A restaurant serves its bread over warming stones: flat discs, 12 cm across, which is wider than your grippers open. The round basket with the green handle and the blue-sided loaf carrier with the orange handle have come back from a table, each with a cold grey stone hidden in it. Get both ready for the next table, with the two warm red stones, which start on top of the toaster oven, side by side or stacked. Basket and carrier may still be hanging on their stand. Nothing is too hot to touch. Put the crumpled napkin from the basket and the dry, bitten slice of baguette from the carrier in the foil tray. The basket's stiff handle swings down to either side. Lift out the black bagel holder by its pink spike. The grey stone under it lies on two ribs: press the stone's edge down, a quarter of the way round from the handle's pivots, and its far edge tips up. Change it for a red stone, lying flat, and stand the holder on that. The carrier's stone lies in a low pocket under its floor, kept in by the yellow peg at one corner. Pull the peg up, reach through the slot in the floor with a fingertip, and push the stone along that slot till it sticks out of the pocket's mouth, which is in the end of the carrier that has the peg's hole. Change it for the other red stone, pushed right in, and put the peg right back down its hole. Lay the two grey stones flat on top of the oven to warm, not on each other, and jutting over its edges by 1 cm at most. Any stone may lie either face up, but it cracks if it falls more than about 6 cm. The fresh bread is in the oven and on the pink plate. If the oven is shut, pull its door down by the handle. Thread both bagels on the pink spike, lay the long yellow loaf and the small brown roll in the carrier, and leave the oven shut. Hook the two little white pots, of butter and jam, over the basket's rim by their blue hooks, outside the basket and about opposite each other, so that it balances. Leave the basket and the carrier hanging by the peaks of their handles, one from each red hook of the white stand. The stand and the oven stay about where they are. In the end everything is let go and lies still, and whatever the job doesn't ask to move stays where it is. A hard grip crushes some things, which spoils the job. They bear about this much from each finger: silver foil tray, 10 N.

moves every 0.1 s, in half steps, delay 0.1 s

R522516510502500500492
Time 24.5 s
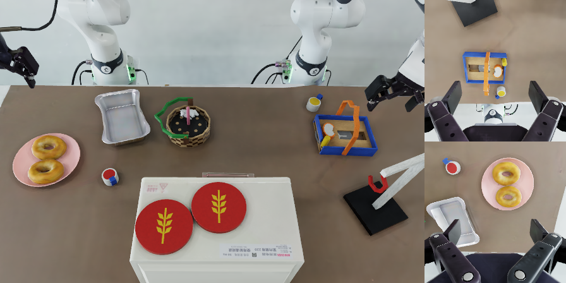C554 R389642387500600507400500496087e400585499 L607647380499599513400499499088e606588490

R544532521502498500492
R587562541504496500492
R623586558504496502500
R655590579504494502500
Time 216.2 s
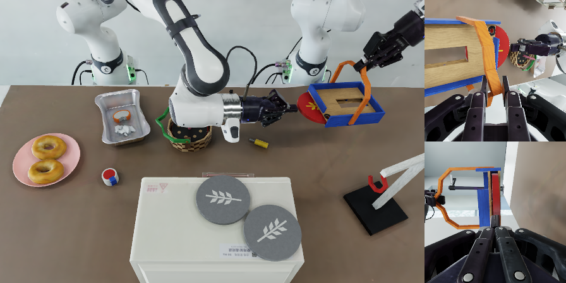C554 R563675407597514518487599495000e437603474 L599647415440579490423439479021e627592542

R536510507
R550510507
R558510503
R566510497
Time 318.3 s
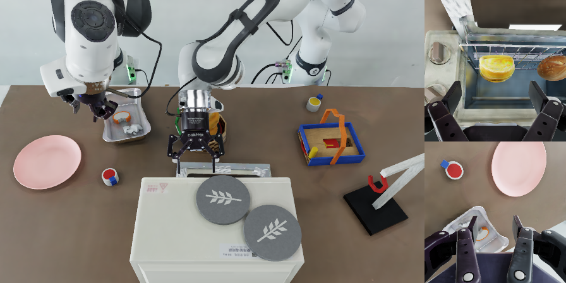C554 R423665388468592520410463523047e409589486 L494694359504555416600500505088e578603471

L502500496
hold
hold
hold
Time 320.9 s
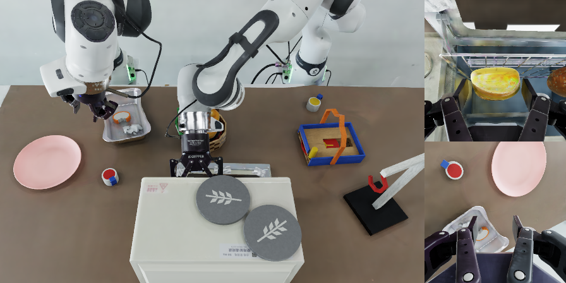C554 R423665388468592520410463523047e409589486 L495701347506555416600499506058e575612462

L498506496500500502460
L500504498500500502460
L500488510500500502460
L500472522500500502460
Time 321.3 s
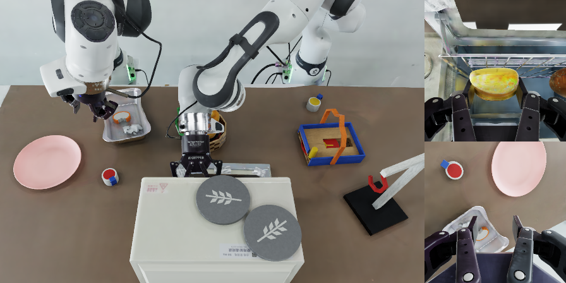C554 R423665388468592520410463523047e409589486 L495702346505554416600499505056e575612462

L499470556
L501470588
L508472620
L520474638
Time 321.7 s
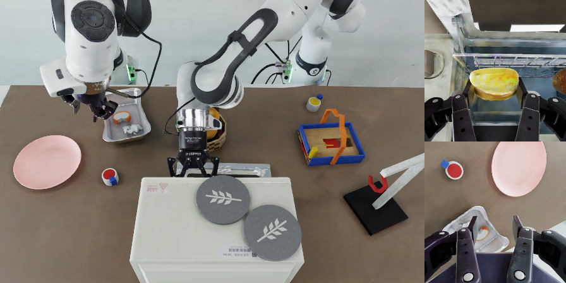C554 R423665388468592520410463523047e409589486 L492701351502555417600501503056e576610464

L530472647498494498490
L537470649496492496490
L542470645496492496490
L544472639496492496490
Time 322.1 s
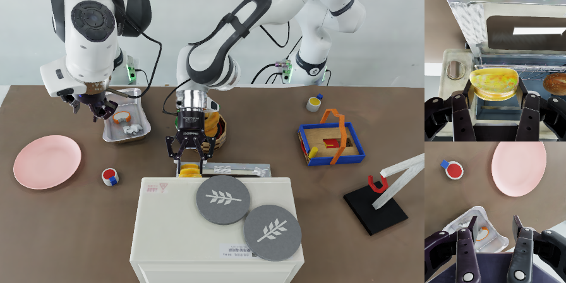C554 R423665388468592520410463523047e409589486 L489700370500555417600502501056e577603473

L564476613498478496490
L582478589498466498490
L619480574500442498490
L647482569500424498490
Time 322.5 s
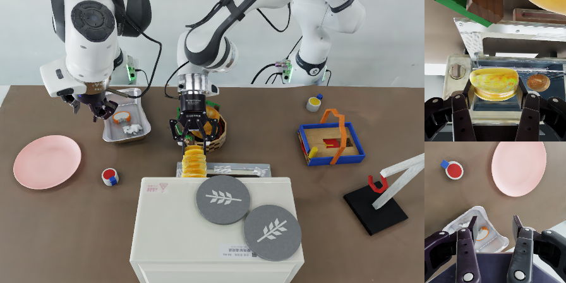C554 R423665388468592520410463523047e409589486 L493699381507556417599502510056e578598479

L667482569500410496490
L675482573500404498490
L675482577502400498490
L671480575502400498490
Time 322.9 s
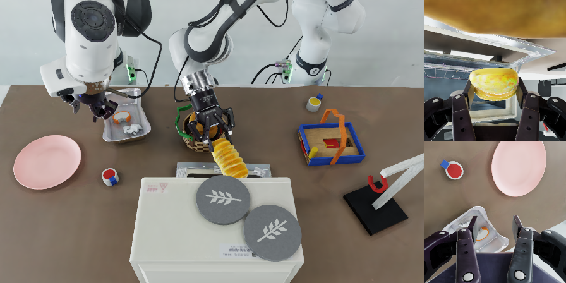C554 R423665388468592520410463523047e409589486 L518699389546557432582502557056e577597482

L665480573502398498490
L661484571502398500490
L655490571504400500490
L649496569506400500490
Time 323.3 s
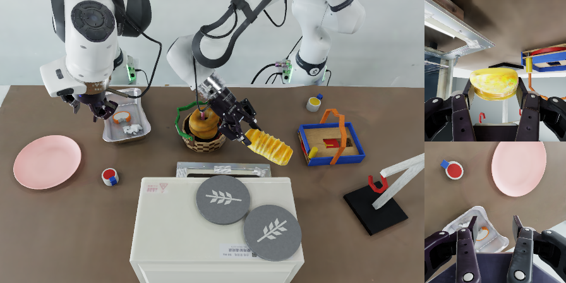C554 R423665388468592520410463523047e409589486 L542697397573557463543503590056e578597481

L631506564508410498490
L611512560508418498490
L575522553508436498490
L547526549508452496490
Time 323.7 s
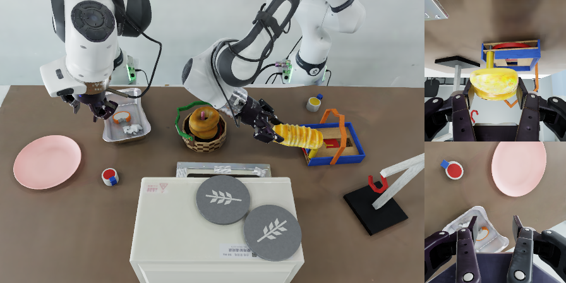C554 R423665388468592520410463523047e409589486 L561699402581558496504502600056e580599477

L521518542508470496490
L505506540508480496490
L499496536508488496490
L499488536506490496490
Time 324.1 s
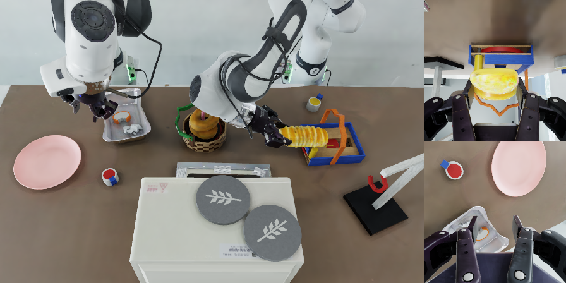C554 R423665388468592520410463523047e409589486 L564703403581558504494501600056e580601473

L499486536506490496490
L499486536506492498490
L500488528506494498490
L500492518
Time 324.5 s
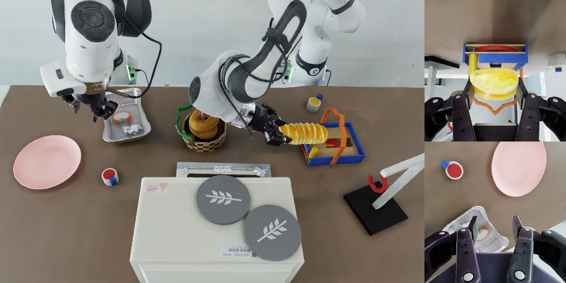C554 R423665388468592520410463523047e409589486 L564702406582557508491499600056e579601473

L500494512
L502496506
L502496502
L504496500
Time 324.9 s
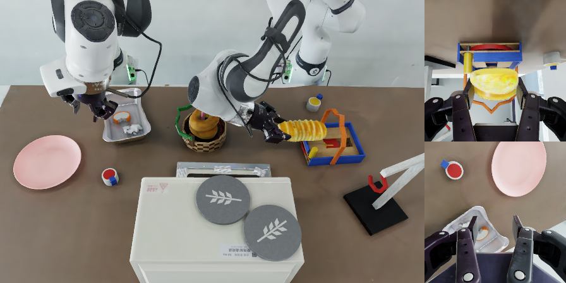C554 R423665388468592520410463523047e409589486 L563701407582557510490498599056e579601473

L504496500
L504496500
L504496500
hold
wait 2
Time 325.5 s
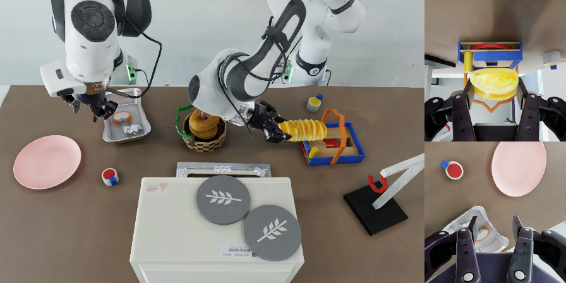C554 R423665388468592520410463523047e409589486 L563701407582557509490498599056e579601473

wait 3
L524506504
L546508509500500500490
L572510511
L588512511498498500490
